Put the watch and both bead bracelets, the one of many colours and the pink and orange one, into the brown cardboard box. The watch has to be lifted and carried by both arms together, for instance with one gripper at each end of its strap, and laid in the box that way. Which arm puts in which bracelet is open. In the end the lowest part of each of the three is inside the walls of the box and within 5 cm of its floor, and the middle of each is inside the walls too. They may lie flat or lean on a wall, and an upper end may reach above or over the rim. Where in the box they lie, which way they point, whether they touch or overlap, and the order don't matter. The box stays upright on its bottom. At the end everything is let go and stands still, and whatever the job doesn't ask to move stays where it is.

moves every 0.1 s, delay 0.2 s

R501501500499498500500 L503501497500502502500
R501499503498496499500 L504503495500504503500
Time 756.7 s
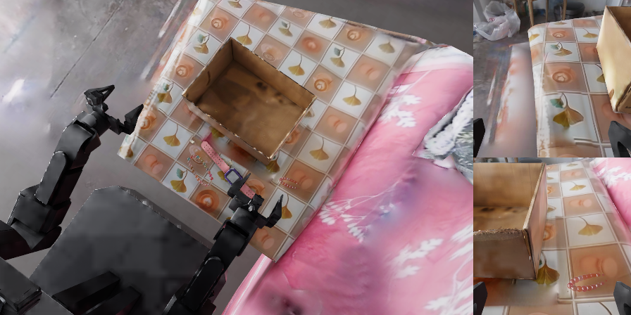C579 R518706272551535578583501445100e463719169 L422704335551534579583502445099e348719244

R505500502497495498500 L507504492500507505500
R506502501496494498500 L509504490500509507500
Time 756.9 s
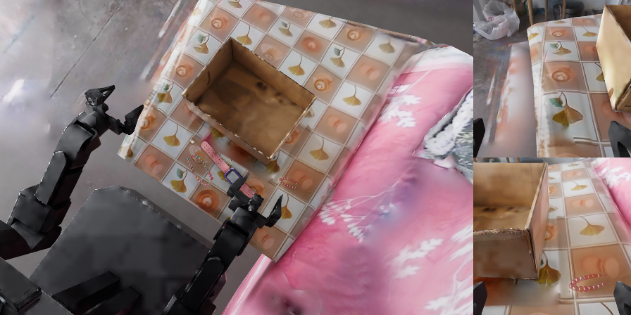C579 R518706273550535579585501447100e464719168 L423705334552535578582503443099e348719245

R508503502494492498495 L511504488501512510500
R511502504493490498495 L514503486501514511500
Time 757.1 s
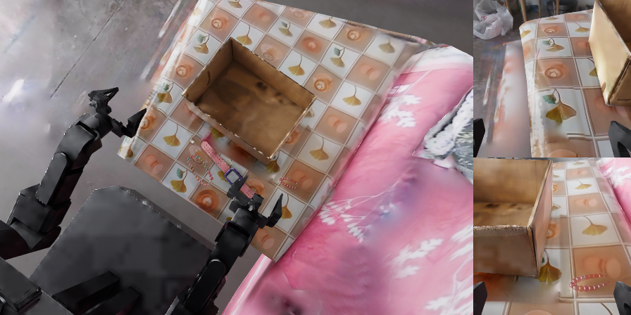C579 R518707272547537580586499450100e466719167 L424706332554538575580505440099e348719245

R514501504492488496494 L516501486501515511494
R514503503491488496500 L516500486501516511494
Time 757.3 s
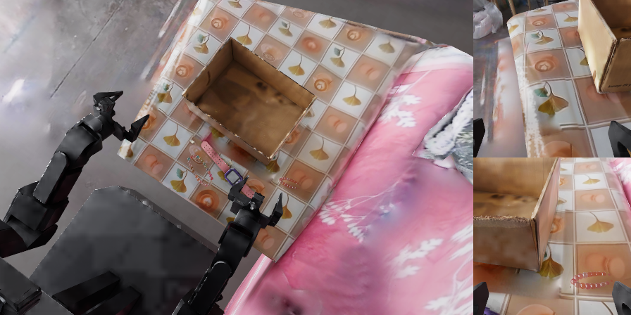C579 R518708273540541582591496458094e472717165 L428708328559544568571512431099e345718249

R514505503491488497495 L515501486501516511495
R512504504491487497500 L513502487501515511500
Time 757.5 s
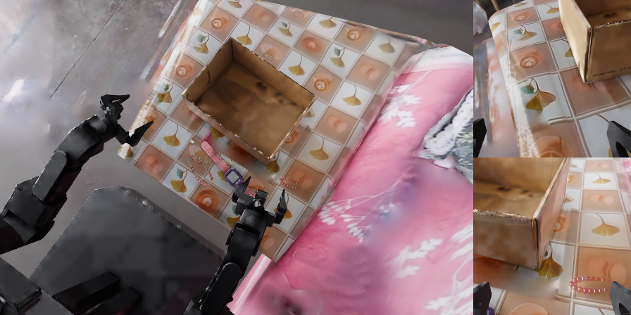C579 R520709273535544583593493464092e477715165 L431709326562547563564516425095e344717252

R512504504491487496500 L514503488501515512500
R511505504491487497500 L514504488501516512500
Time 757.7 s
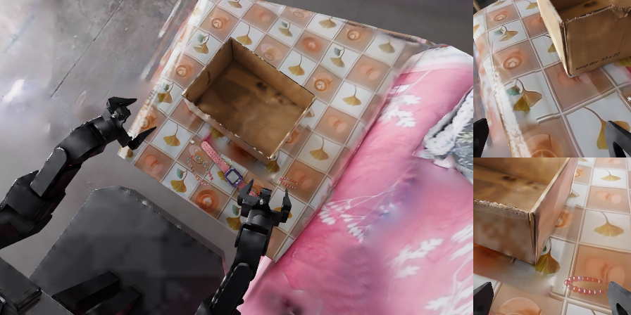C579 R522710273526550583596489476088e486712163 L435709322565553554552521417092e342715258

R510507504490487497495 L513504489501516511500
R511506504490487497495 L511507490501515513500
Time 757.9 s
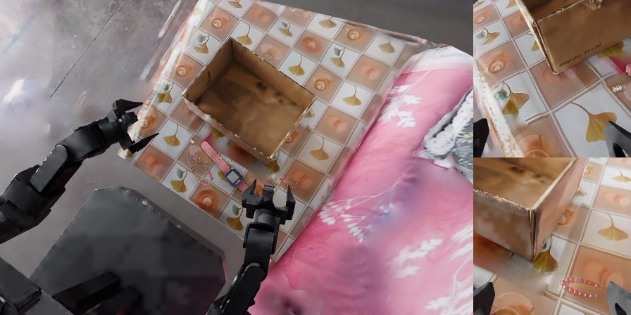C579 R523710274521553582598487484088e491709163 L437709319566557549543524413092e342714261

R511505504490487497494 L511509489500515513494
R512506503490487497500 L513507490500515512494
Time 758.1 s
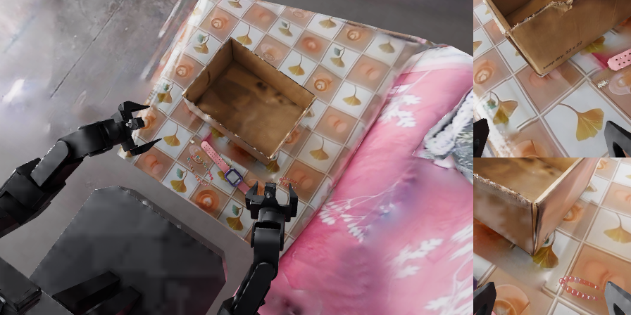C579 R524712274514558580599485494084e497706163 L440710316567562541531528409092e343712267

R511506503491487497500 L511508491500514513495
R513507502490488497500 L511508491500514513500
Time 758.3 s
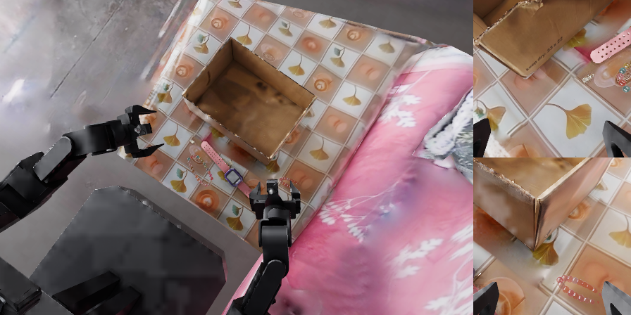C579 R525713275505564577598483508079e505701165 L444711312565568532514530406086e345710273

R512507502490488497495 L511508491500515512500
R513506503490488497495 L511509491500515512500
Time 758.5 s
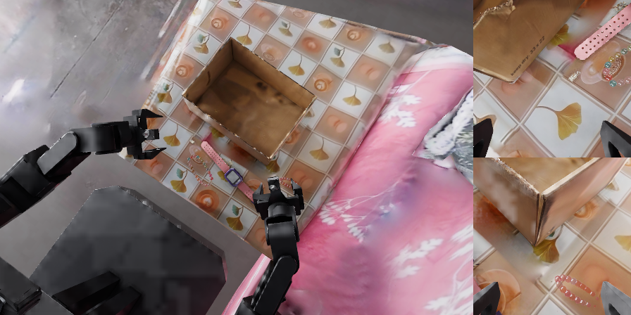C579 R527714275499568573597482518079e510697166 L447712309562574525502531405085e348708278

R512506502490488498495 L510510492500514513500
R514505502490488497500 L511509491500514513500e514477535
